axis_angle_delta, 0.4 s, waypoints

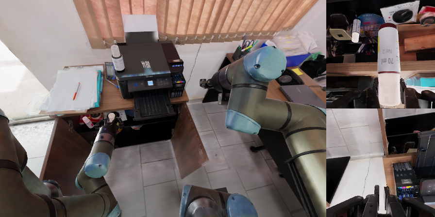R 467 -291 565, 57 -6 -82, 11 99 0, 10. L 478 169 354, 91 0 -42, 1 100 1, 34. Camera 89 -4 988, 54 -14 -83, -14 -99 7

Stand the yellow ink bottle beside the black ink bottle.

right position: 0.0 0.0 0.0; gripper: 1.0
left position: 0.1 -0.4 16.0; rotation: -0.88 -0.47 0.09 0.4; gripper: 0.0
